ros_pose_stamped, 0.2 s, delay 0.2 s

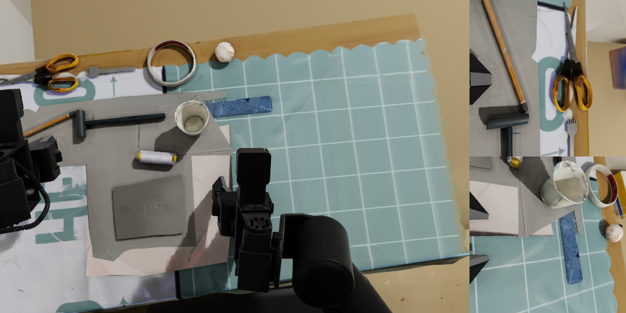R 331 2 27, 58 8 -81, -5 -99 -14, 39. L 433 320 30, 50 0 -87, 0 -100 0, 0. Camera 195 16 903, 21 -2 -98, -10 -100 0
right_pose: {position: {x: 0.3307, y: 0.0019, z: 0.0271}, orientation: {x: -0.950, y: 0.046, z: -0.303, w: 0.058}}
right_gripper: {position: 0.0387}
left_pose: {position: {x: 0.4331, y: 0.3204, z: 0.0303}, orientation: {x: -0.966, y: 0.000, z: -0.259, w: 0.001}}
left_gripper: {position: 0.0000}

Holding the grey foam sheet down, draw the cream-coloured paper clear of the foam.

right_pose: {position: {x: 0.3323, y: 0.0041, z: 0.0216}, orientation: {x: -0.950, y: 0.041, z: -0.303, w: 0.059}}
right_gripper: {position: 0.0382}
left_pose: {position: {x: 0.4337, y: 0.3210, z: 0.0235}, orientation: {x: -0.966, y: 0.000, z: -0.258, w: 0.001}}
